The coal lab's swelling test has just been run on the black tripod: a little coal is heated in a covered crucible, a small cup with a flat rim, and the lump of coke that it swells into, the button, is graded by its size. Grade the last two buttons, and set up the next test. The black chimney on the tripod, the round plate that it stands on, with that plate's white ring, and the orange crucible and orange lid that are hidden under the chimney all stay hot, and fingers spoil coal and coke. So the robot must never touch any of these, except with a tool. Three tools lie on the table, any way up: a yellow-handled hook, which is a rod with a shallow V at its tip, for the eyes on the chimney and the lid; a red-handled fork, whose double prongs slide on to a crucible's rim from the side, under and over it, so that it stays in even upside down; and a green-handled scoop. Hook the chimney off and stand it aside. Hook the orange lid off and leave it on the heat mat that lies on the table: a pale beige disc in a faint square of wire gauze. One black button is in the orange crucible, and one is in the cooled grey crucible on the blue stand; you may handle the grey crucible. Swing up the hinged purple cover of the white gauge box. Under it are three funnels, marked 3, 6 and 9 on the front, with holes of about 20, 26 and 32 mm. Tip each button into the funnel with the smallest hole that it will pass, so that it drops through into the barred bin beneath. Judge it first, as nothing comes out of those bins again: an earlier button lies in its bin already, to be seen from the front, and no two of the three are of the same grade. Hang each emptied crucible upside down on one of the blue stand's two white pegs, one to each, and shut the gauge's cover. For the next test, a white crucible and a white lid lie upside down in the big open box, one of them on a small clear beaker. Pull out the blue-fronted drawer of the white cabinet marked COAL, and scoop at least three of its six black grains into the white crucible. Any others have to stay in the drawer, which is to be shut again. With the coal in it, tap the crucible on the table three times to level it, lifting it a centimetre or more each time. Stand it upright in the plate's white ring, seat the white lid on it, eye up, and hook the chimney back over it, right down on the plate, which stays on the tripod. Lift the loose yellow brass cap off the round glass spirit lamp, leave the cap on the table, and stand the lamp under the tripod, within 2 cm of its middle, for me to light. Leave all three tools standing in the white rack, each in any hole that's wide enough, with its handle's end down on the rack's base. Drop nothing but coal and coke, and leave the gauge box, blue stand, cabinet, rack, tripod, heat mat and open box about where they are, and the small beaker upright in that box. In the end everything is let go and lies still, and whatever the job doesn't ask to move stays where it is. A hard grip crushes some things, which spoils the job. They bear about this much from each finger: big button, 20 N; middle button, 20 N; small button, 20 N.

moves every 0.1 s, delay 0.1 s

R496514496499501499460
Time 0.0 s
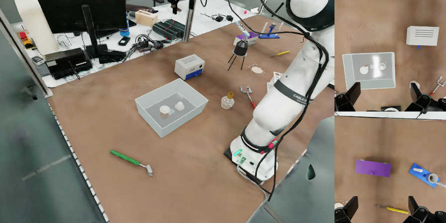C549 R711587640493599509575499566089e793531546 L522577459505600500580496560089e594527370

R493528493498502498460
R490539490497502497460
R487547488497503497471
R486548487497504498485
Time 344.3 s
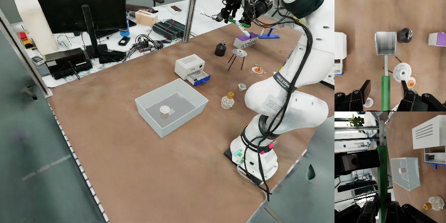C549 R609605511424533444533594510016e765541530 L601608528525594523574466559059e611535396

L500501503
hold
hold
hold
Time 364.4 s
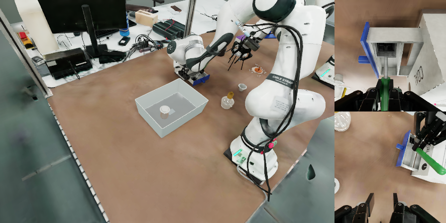C549 R614655496461592501425467557037e749557509 L568676492561568541442502582016e596548411

L502500499
L502500499
hold
hold
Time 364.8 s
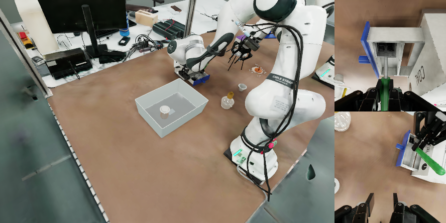C549 R614655496461592501425467557037e749557509 L568676492561568541442503582016e597547411

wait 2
L503501500498499503490
L504502501496500505490
L505503502494500508490
L506504503493500510490
L505503503493499511490
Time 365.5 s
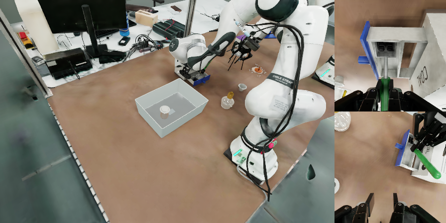C549 R614655496461592501425467557037e749557509 L570677492557573537442504582016e599547412

L505501503494499511490
L504499502495499511490
L504497501495499511490
L504495501495499511490
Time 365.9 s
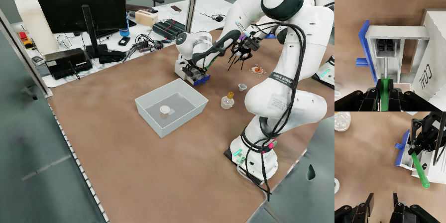C549 R614655496461592501425467557037e749557509 L571680493550581531442504582016e604547412

L505494501495499511490
L505494501495499511490
L505494501495499511490
L505494501495499511490
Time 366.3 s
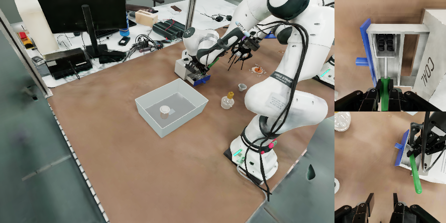C549 R614655496461592501425467557037e749557509 L573681493541588525442504581016e609546411

L506494501494499511490
L506492501494499511490
L506491501494499512490
L507490501493499512490
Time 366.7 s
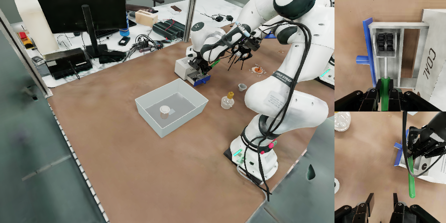C549 R614655496461592501425467557037e749557509 L574681494530594518442504581016e615546410

L507490501493499513490
L510486501494499511490
L512482501494500510490
L511477502496500508490
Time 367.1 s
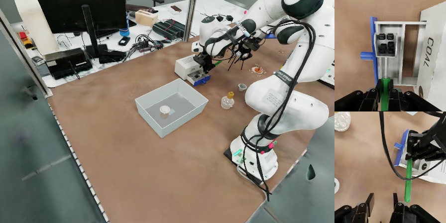C549 R614655496461592501425467557037e749557509 L576679494518598509441503581016e621545408

L510472504498500506490
L507476504
L505482503
L503488501
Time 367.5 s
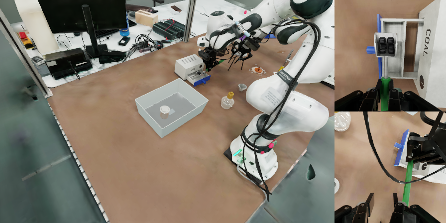C549 R614655496461592501425467557037e749557509 L579674495510599505441502581016e625544406

L501491500
L502492500
L503492501
L503492501
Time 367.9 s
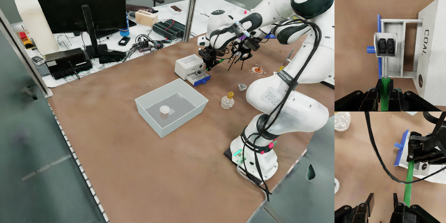C549 R614655496461592501425467557037e749557509 L579673494510599505441502580016e625543405

L503492501
L503492501
L503492501
L503492501
L503494500
L502496500
hold
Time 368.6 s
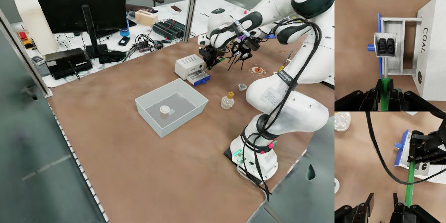C549 R614655496461592501425467557037e749557509 L579671495511599506441502581016e624542404

hold
L499502500
L499502500
L499502501
L499502501
L499502501
L500502501
L500502501
L500502501
R501496514500507500500 L512501502
R503492529500513500500 L524499502
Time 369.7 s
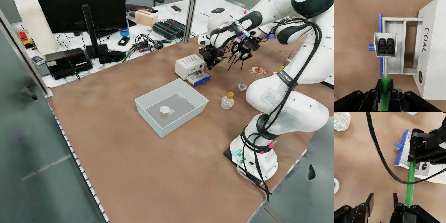C549 R614655496461592502425467557037e749557509 L580671494512599506441502581016e624542403

R504489536499517500500 L531498502500501500490
R509484541499518500500 L537497502
R513481541499517500500 L537496501
R518479542499517500500 L535496501502501500490
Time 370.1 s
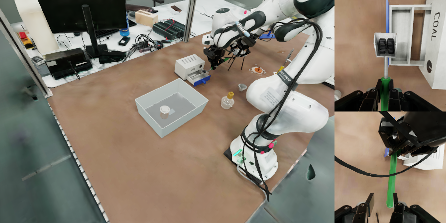C549 R613653508461592508434466568037e750556510 L589670495513599505442503581016e626541401

R519484531499513500500 L525497501
R524484530499510499500 L523497501
R528484530499507499500 L523497501502501502490
R531483535499506499500 L527496501
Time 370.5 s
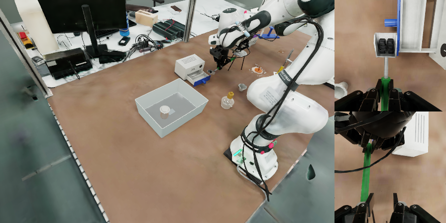C549 R615648518462592512441466573037e753553512 L597670494514599505443504582016e628540399

R528485530499505500500 L523496502502500502490
R533483529498500500500 L524496502502500502490
R537482527499495500500 L524497501502501502490
R541481528499490500500 L526497501503501502490
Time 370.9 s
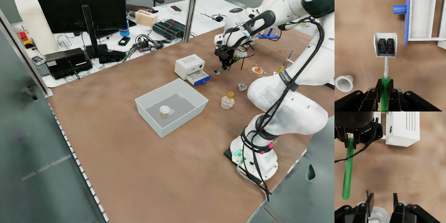C549 R621644527463592513444466575037e757548515 L606669494514599504443504582016e629539397

R536483521498491500500 L521497501503501502490
R527488510498494501500 L527497500503501502490
R518493499497496501500 L533496499502501502490
R511498492497497501500 L529496500
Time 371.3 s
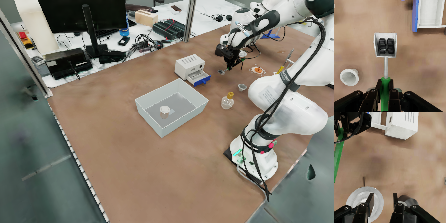C549 R629639536463592512439466571037e764542519 L615669493514599504445504583016e631538394

R508500491497498501500 L533496499503501501490
R506500493497498501500 L536496499503501501490
R505499495498499502500 L528497499503501501490
R505498495498499502500 L533497498503502501490
